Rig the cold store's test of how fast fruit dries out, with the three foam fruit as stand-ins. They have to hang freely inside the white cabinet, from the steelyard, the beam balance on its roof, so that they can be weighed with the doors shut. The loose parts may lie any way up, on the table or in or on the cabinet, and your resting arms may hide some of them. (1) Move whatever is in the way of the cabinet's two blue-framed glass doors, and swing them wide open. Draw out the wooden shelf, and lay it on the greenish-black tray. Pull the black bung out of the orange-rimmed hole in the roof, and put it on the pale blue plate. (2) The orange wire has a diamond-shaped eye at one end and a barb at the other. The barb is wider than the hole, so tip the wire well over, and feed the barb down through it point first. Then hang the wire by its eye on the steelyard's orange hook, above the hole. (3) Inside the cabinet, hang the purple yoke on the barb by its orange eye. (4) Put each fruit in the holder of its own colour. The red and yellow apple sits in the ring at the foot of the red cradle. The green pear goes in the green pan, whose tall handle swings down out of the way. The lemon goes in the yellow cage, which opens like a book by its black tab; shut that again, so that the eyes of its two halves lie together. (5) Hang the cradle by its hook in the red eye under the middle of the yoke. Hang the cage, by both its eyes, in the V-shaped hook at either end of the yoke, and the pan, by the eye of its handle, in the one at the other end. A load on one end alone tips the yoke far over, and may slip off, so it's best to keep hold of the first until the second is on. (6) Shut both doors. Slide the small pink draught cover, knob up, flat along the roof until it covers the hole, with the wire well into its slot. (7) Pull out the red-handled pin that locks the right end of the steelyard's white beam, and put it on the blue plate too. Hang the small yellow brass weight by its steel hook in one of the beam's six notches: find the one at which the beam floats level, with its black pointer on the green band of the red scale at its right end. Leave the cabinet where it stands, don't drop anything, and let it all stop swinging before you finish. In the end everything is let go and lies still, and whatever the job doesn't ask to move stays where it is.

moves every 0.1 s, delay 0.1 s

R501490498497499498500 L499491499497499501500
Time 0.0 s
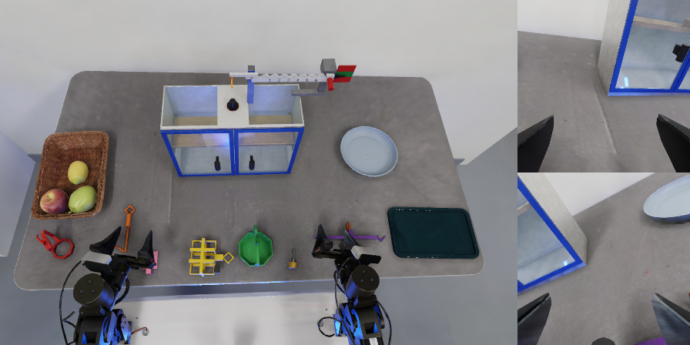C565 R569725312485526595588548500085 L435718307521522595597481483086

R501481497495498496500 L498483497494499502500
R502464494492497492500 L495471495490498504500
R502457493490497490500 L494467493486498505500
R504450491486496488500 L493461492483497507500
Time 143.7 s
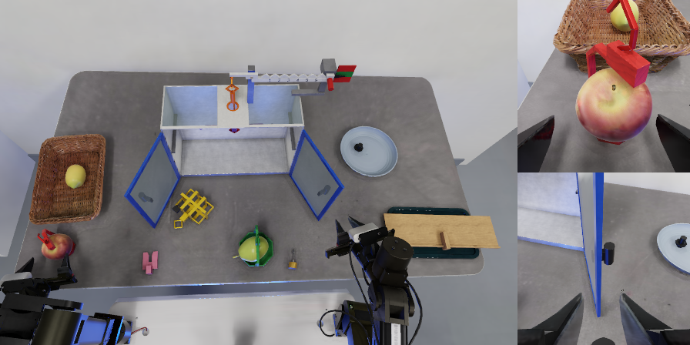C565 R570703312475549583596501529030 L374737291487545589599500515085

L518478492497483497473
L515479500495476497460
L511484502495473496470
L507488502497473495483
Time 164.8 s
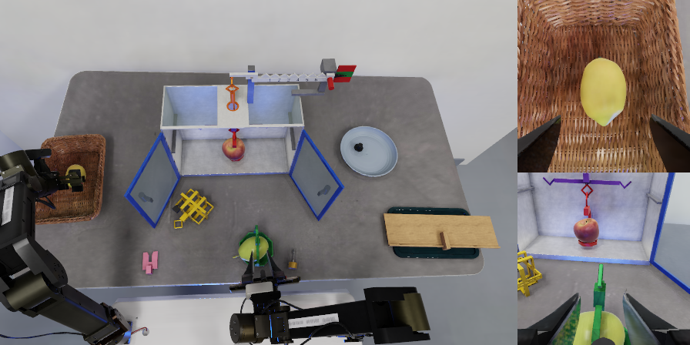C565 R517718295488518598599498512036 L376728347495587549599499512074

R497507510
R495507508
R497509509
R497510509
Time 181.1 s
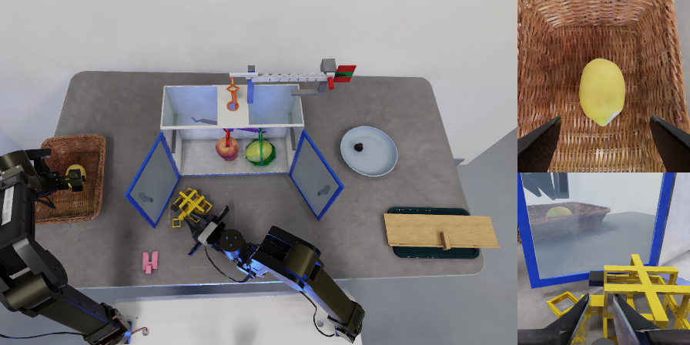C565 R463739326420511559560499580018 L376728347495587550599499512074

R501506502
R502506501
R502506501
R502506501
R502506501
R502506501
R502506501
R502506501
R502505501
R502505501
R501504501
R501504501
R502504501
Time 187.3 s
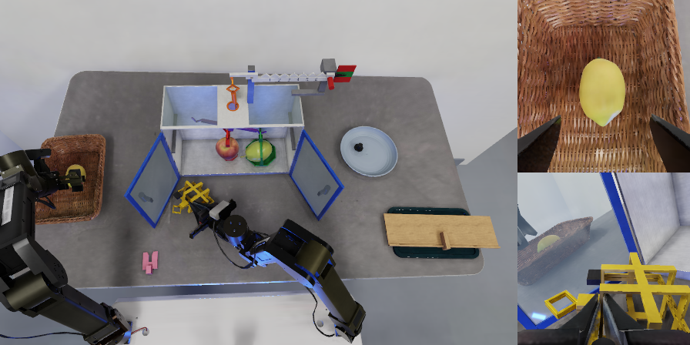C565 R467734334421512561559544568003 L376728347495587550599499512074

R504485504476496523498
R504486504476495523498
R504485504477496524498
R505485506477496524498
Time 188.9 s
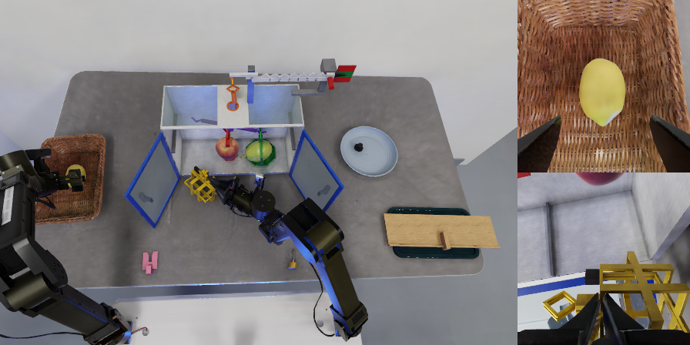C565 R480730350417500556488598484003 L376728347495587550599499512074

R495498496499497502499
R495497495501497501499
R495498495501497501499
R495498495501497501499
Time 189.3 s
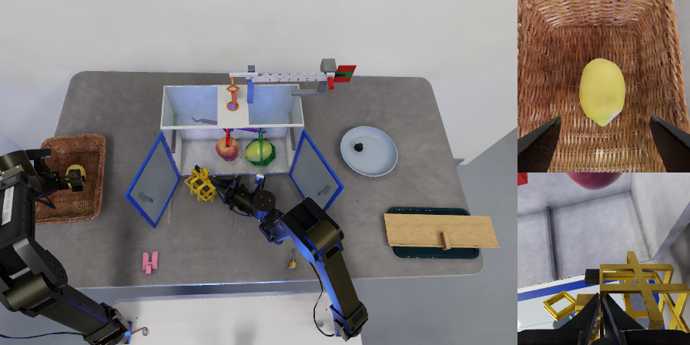C565 R481730351417499556486597481003 L376728347495587550599499512074

R495497495501497501499
R495498495502497500499
R495498495502497500499
R495498495502497500499
R494498495501497500499
R495498495501497500498
R495498495501497500498
R495498495502497500498
R495498495502497500498
R495498495502497500498
R493496492505496497498
R491496490509495493498
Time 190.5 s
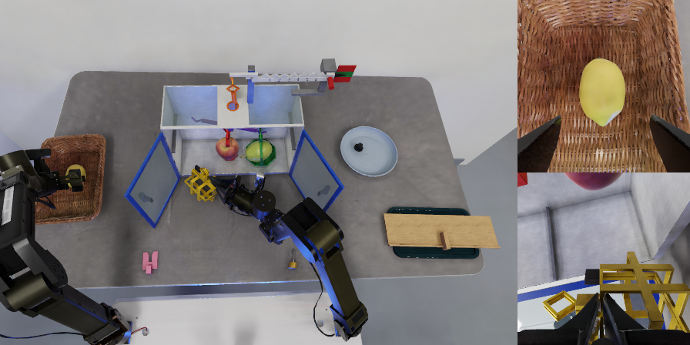C565 R480730351417499556486597481003 L376728347495587550599499512074

R489494487515494488498
R488492485520493485498
R488489483525495482498
R488486483529497480498
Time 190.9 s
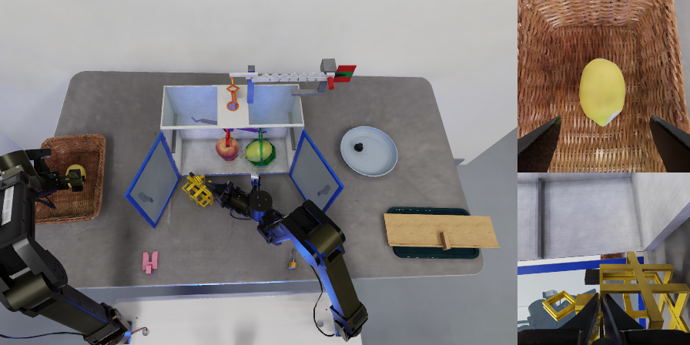C565 R477732346414506550503600494003 L376728347495587550599499512074

R487484483533498479498
R487482483536499479498
R487484484537499479498
R488489485536499479498
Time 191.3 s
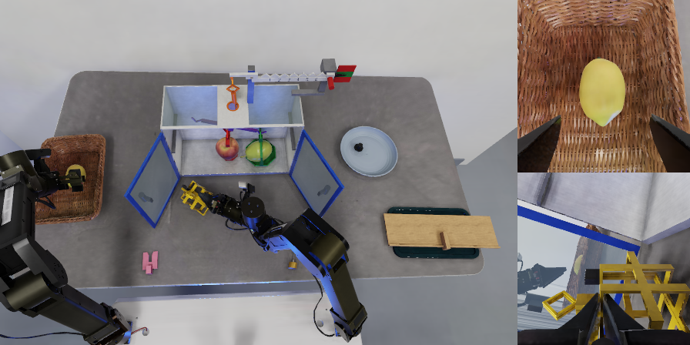C565 R473732338414513549530591528003 L376728347495587550599499512074

R490495486535500478498
R491500488535501477498
R493505490535502477498
R496509493534503476498
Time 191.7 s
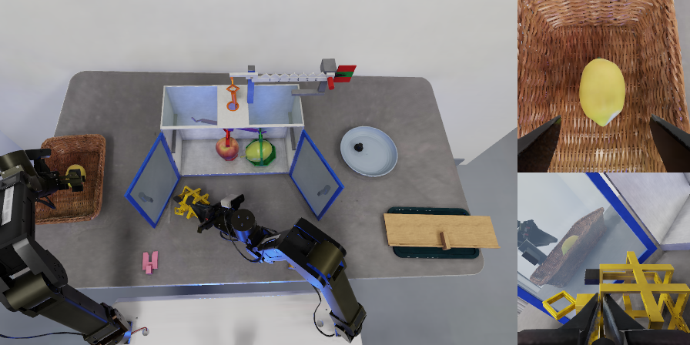C565 R468732330415515550547562562003 L376728347495587550599499512074

R499511496529503479498
R501512500525504481498
R503510503520505485498
R504509503517505487498
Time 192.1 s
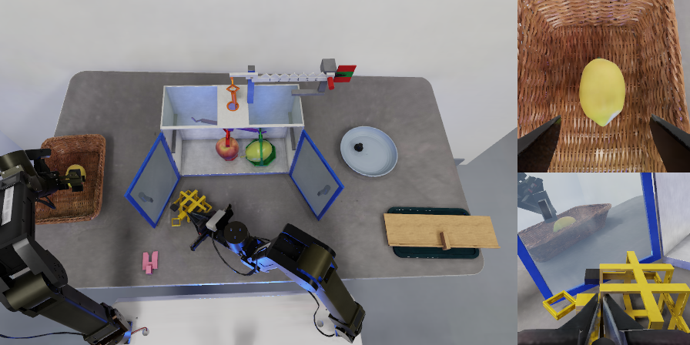C565 R465736326417516554556525579003 L376728347495587550599499512074

R505507504513504490498
R505506504510504492498
R504504504507504495499
R504503505505504496499
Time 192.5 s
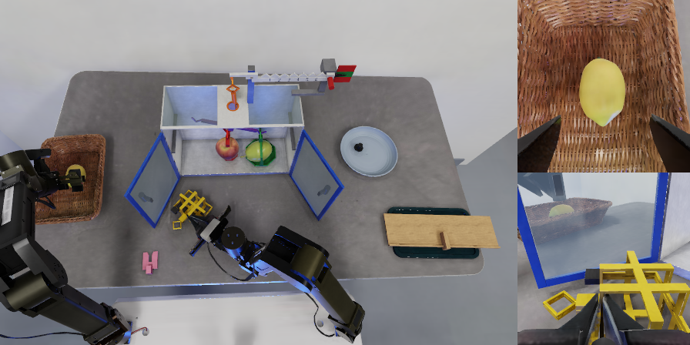C565 R465738325419516557558507581003 L376728347495587550599499512074

R504501505503504498499
R505501505502504499499
R504500506501504499499
R504499506501503500499
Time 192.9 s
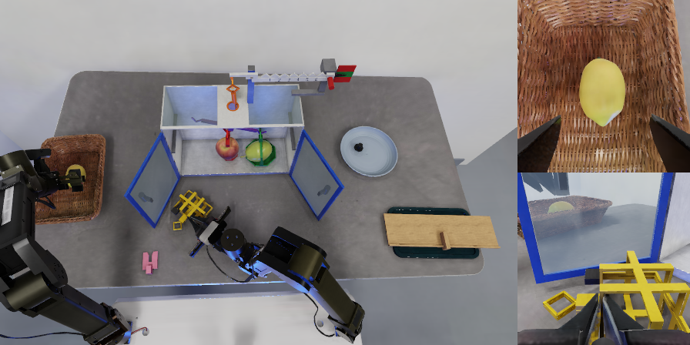C565 R465739324420516558559502581003 L376728347495587550599499512074

R505500506500503500499
R504499505500503500499
R504499506500503500499
R504499506500503500499
R504499505500503500499
R504499505500503500499
R504499506500503500499
R504500506500503500499
R504499506500503500499
R504499505500503500499
R504499505500503500499
R504499505497503502499
R503500504494503504499
R504496504488503509499
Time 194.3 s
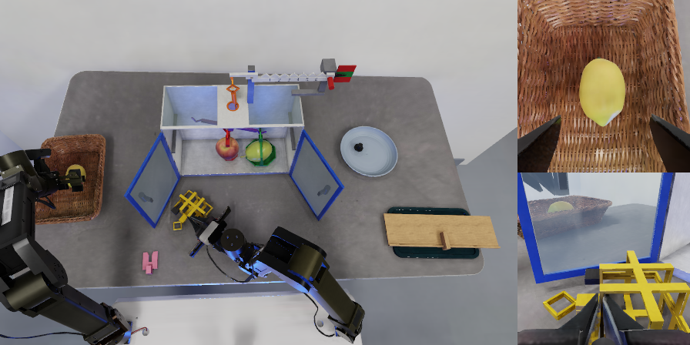C565 R465739324420516558559503581003 L376728347495587550599499512074

R504492503484502512499
R504491502480501515499
R503490501479500516499
R503490501479499516499
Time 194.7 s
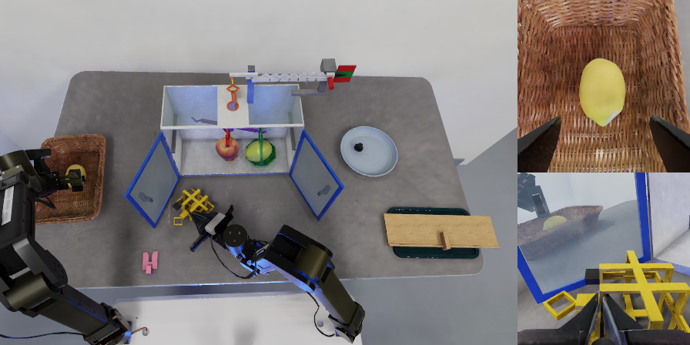C565 R467736327420515559560526575003 L376728347495587550599499512074

R501490499479497516499
R501490498479496517499
R500491497480496517499
R500490497480495517499
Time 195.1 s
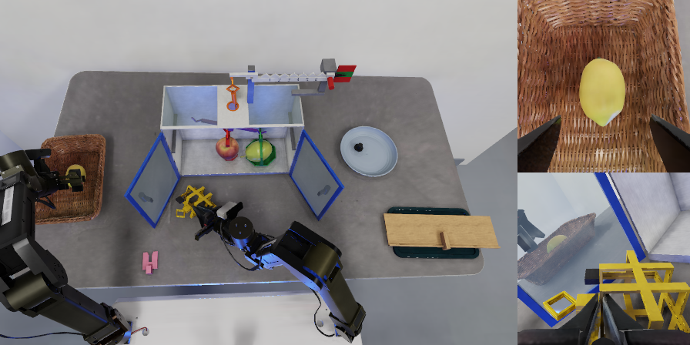C565 R470733331419514558555554564003 L376728347495587550599499512074

R500490497480495517498
R500490498480495518499
R500490499481495518498
R501490500482495518498
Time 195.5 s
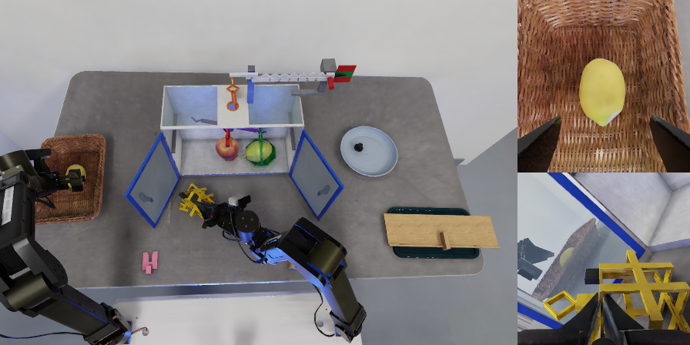C565 R472731333417513555542578547003 L376728347495587550599499512074

R502489501482496518498
R502489502483496518498
R502489502484496518498
R503488503484497518498
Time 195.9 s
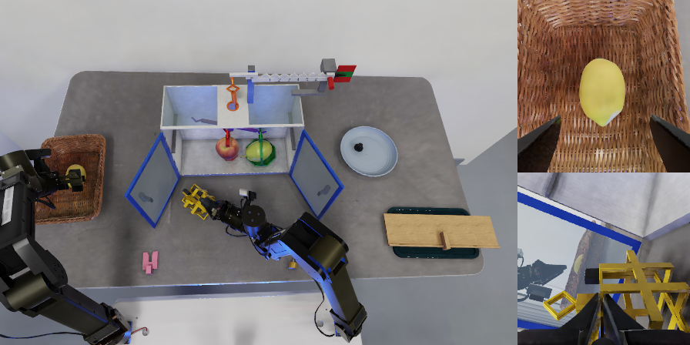C565 R475732335415511552526593524003 L376728347495587550599499512074

R503487504485497519498
R502486504487497518498
R502486505488498517498
R501489503490498515498
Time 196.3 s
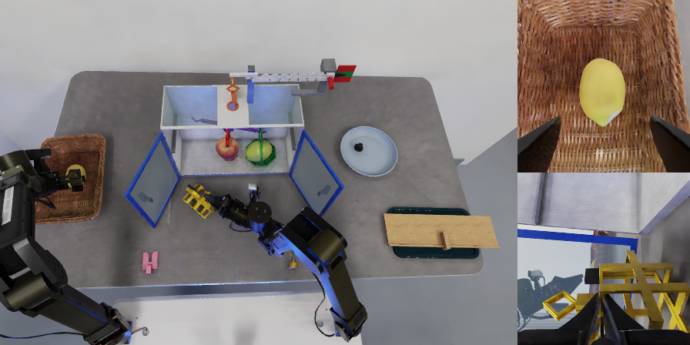C565 R478732338414507550509600502003 L376728347495587550599499512074

R500491502491497513498
R499492500492497511499
R499494499493497509498
R498496498496497506498
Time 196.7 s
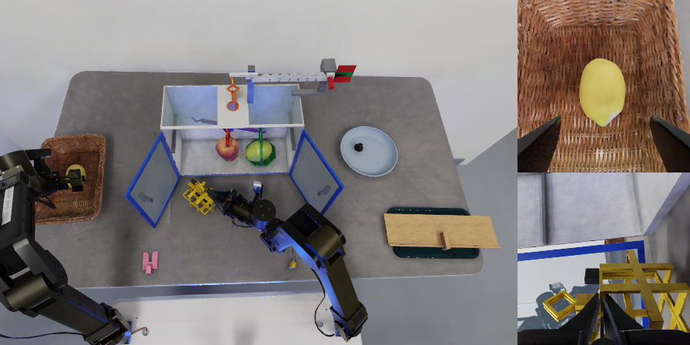C565 R479731341414501551495599488003 L376728347495587550599499512074

R496496496497497505498
R495497495499497503498
R495497495500497502498
R495497495500497501499
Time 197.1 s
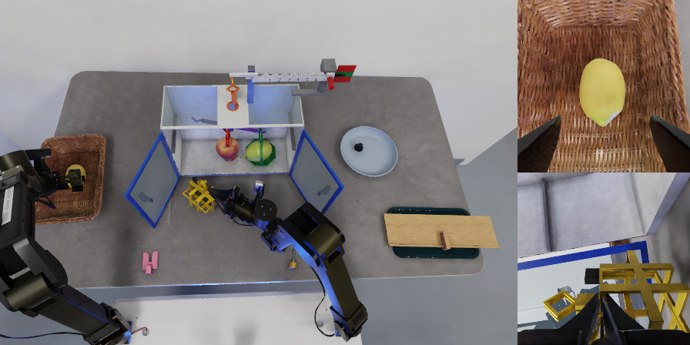C565 R480730342414500551490598484003 L376728347495587550599499512074

R495497495501497501498
R495498495501497501498
R495498495501497501499
R495498495501497501498
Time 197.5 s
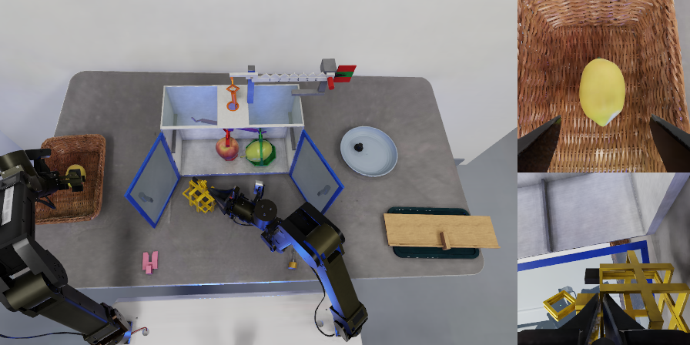C565 R480730342414499551489598483003 L376728347495587550599499512074

R496498495501497500498
R496498495501497500499
R495498495501497500499
R495498494501497500498
R496498495501497500499
R496498495501497500498
R495498495501497500499
R495498494501497500498
R494497492506497496499
R492495490510497492499
R489492487517497487499
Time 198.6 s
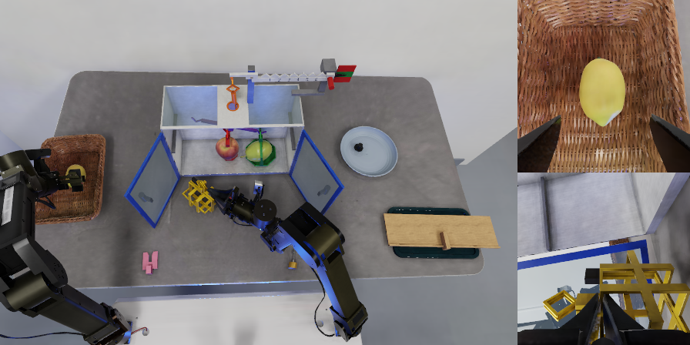C565 R479731341414501551492599485003 L376728347495587550599499512074

R489488486522497485498
R488486486528498482498
R487481487532499481499
R486480487536499479499
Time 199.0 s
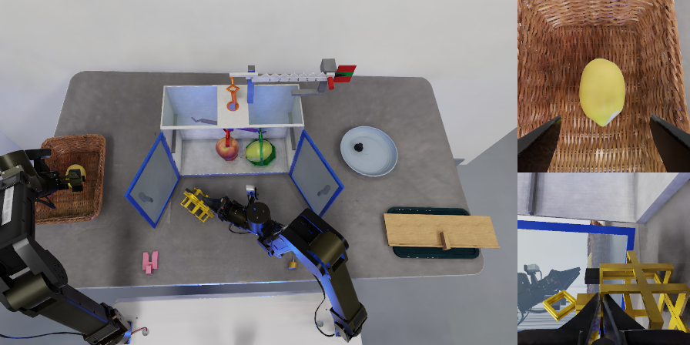C565 R475733335413511547516599505003 L376728347495587550599499512074

R485480487539498479498
R486486488539499478498
R488491490539500477498
R490497492538501476498
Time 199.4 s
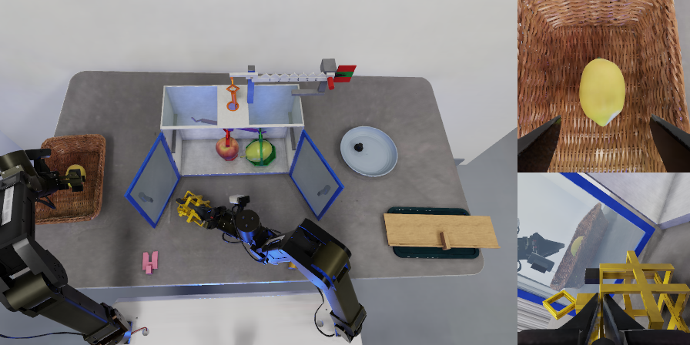C565 R470731328413516548539580545003 L376728347495587550599499512074

R491502494537502476498
R493507496536502476498
R495510498536503475498
R499512502533503477498
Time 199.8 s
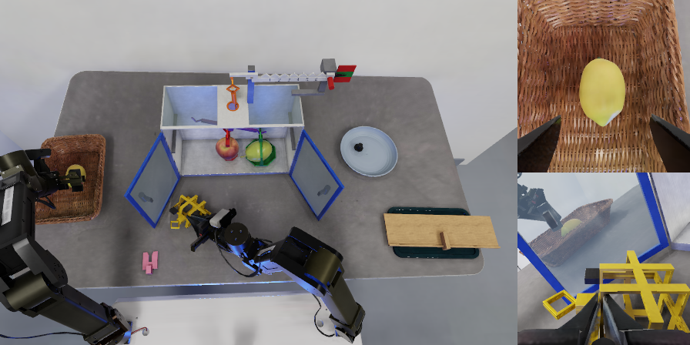C565 R465734322416518552554540574003 L376728347495587550599499512074

R502513506530503479498
R510507515519504487498
R515500521510504495498
R516499522504504499498
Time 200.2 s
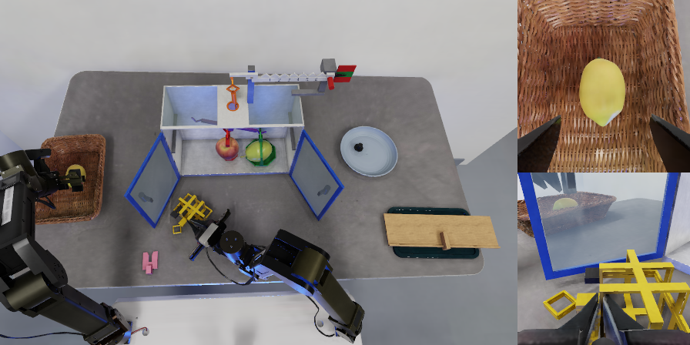C565 R466739323420519557559504581003 L376728347495587550599499512074

R511501516502502501498
R505506508
R504511505
R503507504496502503498
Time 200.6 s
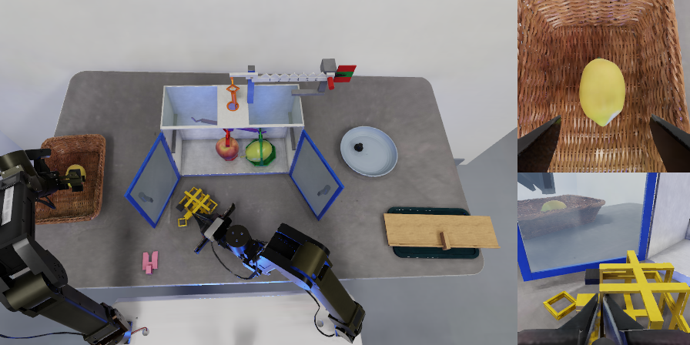C565 R468739327420515559559502580003 L376728347495587550599499512074

R503504503490502505498
R504501503485501508498
R504500502483500509498
R503500501483500510498
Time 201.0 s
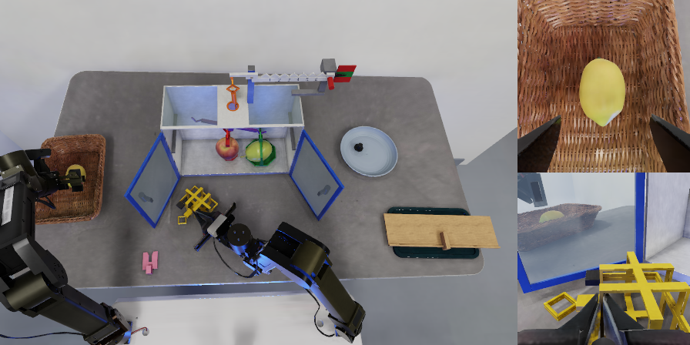C565 R469738328420513559560514579003 L376728347495587550599499512074

R502500499483500510498
R501500497483499509498
R500500496483497509498
R499500494483496510498
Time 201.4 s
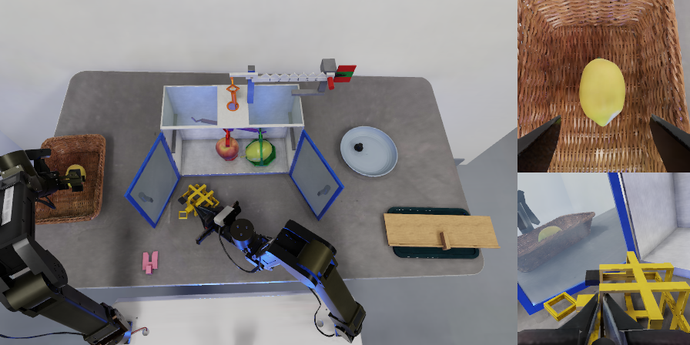C565 R471735331420513559560534573003 L376728347495587550599499512074

R497500493483496510498
R497500492484495510498
R496500491485494509498
R494499489487494508498
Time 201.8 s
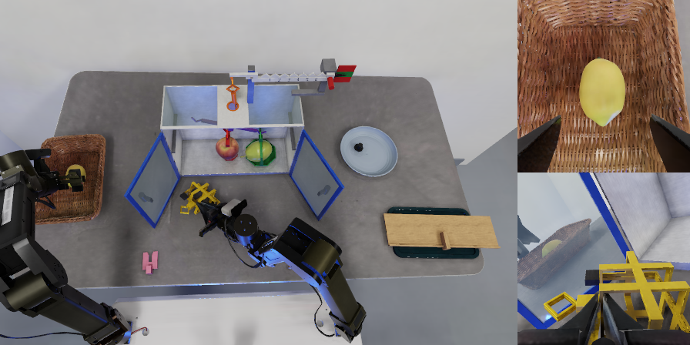C565 R473733333420512559556552565003 L376728347495587550599499512074

R493499488488494507498
R494500489490494506498
R494500490492494505498
R494500490493494504498
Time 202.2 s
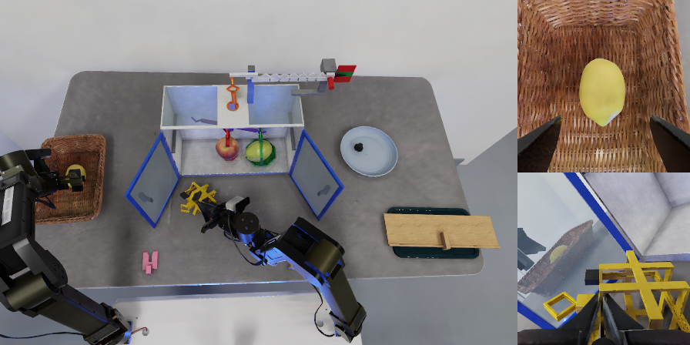C565 R473732333419512557551563559003 L376728347495587550599499512074

R494500489495494503498
R494501490496494502498
R494501490497494501498
R494501490498494500498
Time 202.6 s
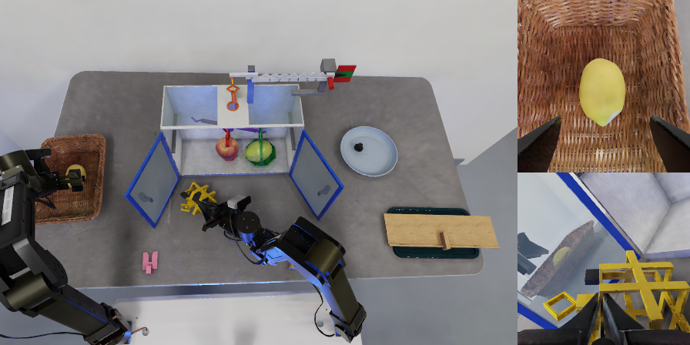C565 R473732333418512557549567556003 L376728347495587550599499512074

R493501490498494500498
R494501490498494500498
R494501491498495500498
R494501491498495500498
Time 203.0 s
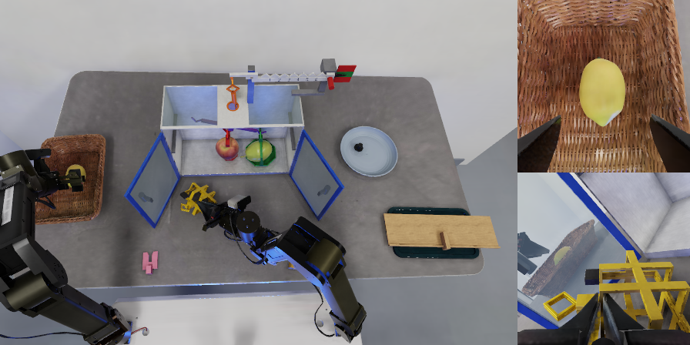C565 R473732333418512556548567556003 L376728347495587550599499512074

R494501491499495500498
R494501491499495500498
R494501491499495500498
R494501491499495500498
R494501491499495500498
R494501492499495500498
R496501494499497500498
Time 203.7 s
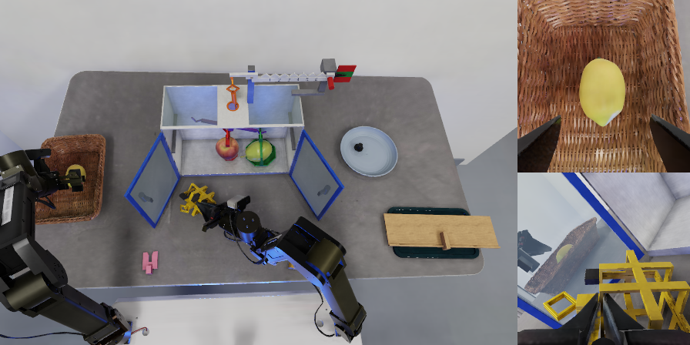C565 R472732332417512554547568557003 L376728347495587550599499512074

R498501496
R498501497
R499501498
R499501498
R499501498
R499501498
R499501498
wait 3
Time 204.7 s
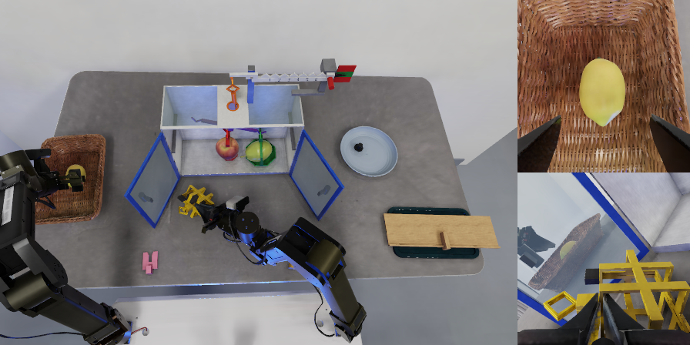C565 R471732331416512553546568557003 L376728347495587550599499512074

R500494499
R500487499
R500488501
R501490505
R502490506503502502498
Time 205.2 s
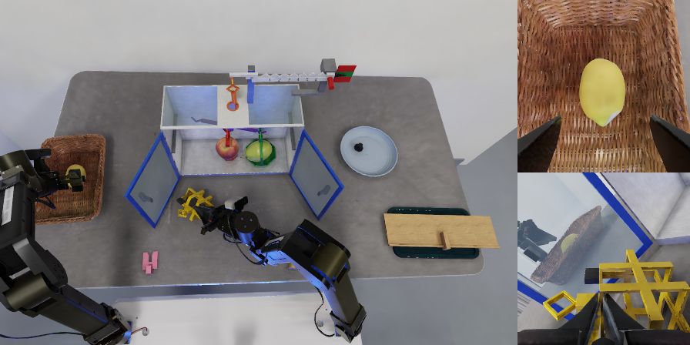C565 R471732329415516550546569556003 L376728347495587550599499512074

R502490506503502502498
R502490506503502502498
R501490506503502503498
R502490506503502503498
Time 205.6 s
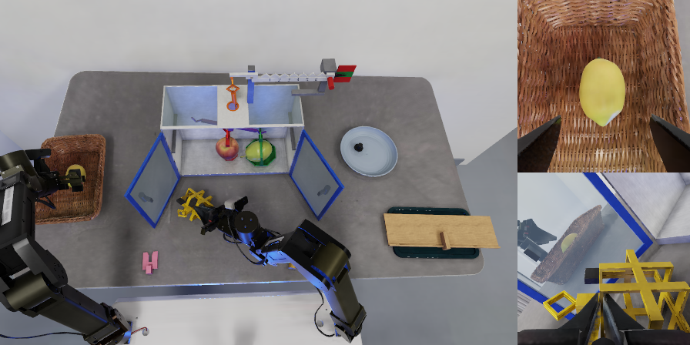C565 R471732329415516550546569556003 L376728347495587550599499512074

R502490506504502502498
R501490506504502502498
R501490506504502502498
R502490506504502502498
R502490507504502502498
R501490506504502502498
R504486507500501505498 L505497491501502501500
R508483508497501507498 L511493482502503501500
R512479510493500511498 L519486471504506501500
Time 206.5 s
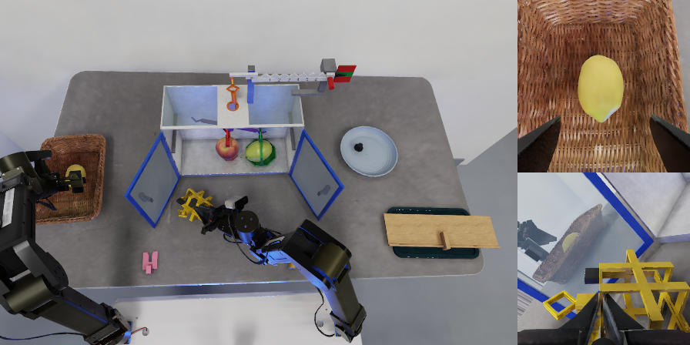C565 R471731329414517548545571554003 L378727345495586550599499511074

R515475512490500513498 L523483466505509502500
R517474515488500515498 L528480458505510503500
R518473517488501517498 L531478452504510503500
R519471519487501519498 L537478449502510502495
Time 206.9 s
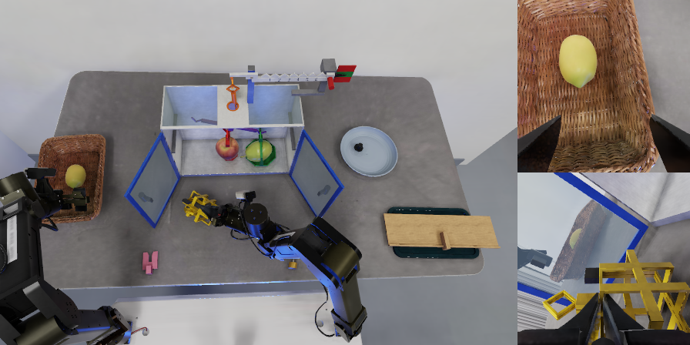C565 R476731330411519541535586537003 L387720331497583556600502502074

R519469520487501520498 L543479449500510501500
R518470520489501520498 L552485454497509499500
R516472520491502520498 L559489458495508498500
R514476519492502518498 L562494462492505498500
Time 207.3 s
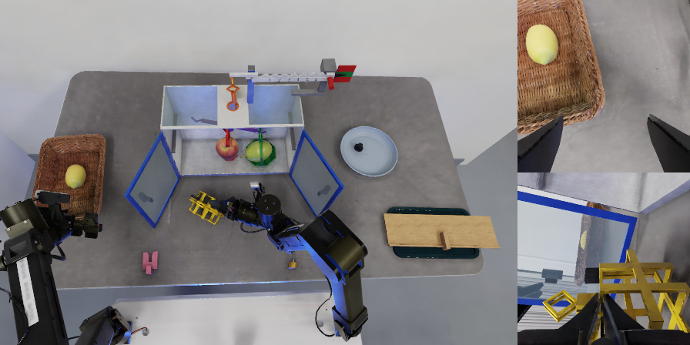C565 R482731332407515534520597510003 L405710314502582558599505489070

R513476519494502516498 L562497464491502498500
R512475519497502515498 L564497470492501498495
R511474519500503514498 L564496474493499498495
R509474518502504512498 L564494484497499498495
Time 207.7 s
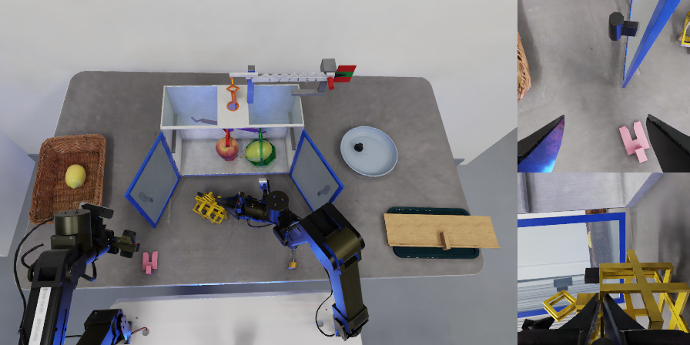C565 R486733334405512530508599488003 L431708303509587549598502478067

R508474517504504511498 L563493492500498498500
R507475516506504509498 L564497503500501499500
R506476515507504508498 L564499511500503499500
R505477514508504506498 L561505525498508500500
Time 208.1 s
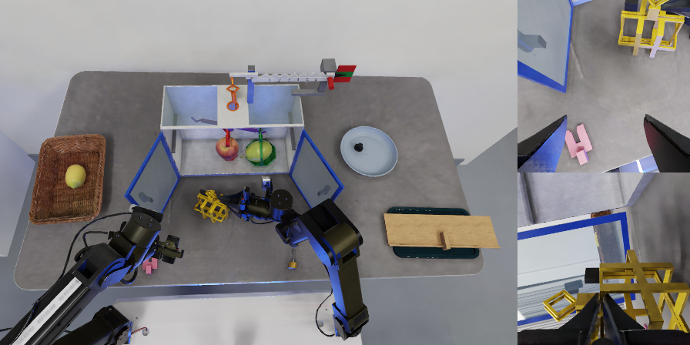C565 R487732336404508528502598479003 L457707301512588545596501472063

R505477513510505506499 L557509535496511502500
R504478513511505505498 L547510537495512503500
R504477513511505505498 L538509533494512503500
R504478513511505504498 L519506528496509502500
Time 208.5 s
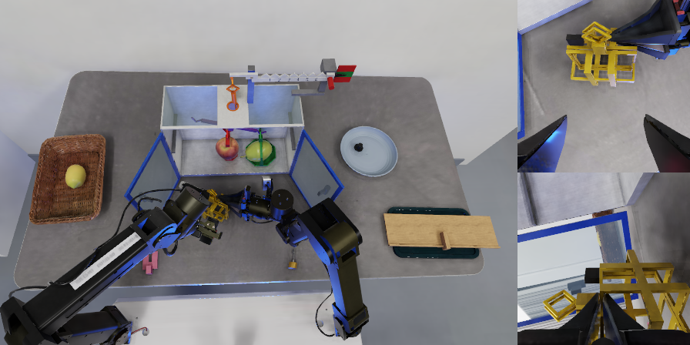C565 R488732336404507528500597477003 L477711314515592536592501460063

R504478513511505504498 L506507524497506501500
R504478513511505504498 L497505520499503501500
R504478513511505504498 L495504517
R504478513511505504498 L496503512
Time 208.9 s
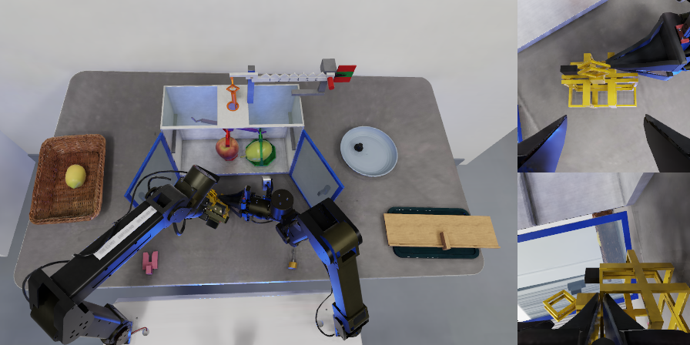C565 R488732336404507528500597478003 L479714323516594532589500455063

R503479511510504504498 L497502509
R502484508507503503498 L498501506
R501491504504502502499 L499500504
R501493503503501501498 L500499502
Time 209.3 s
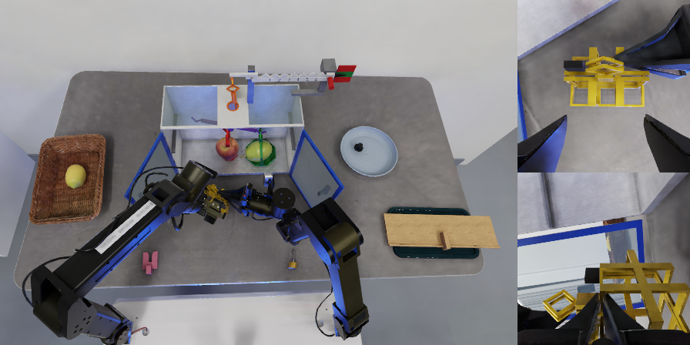C565 R488728338405503531497599484003 L478715326516594531589500454063

R501493503503501501498
R501494503503501501498
R501495502503501501498
R501494502503501501498
R501494502503501502499
R501494502502501502498
R501494502
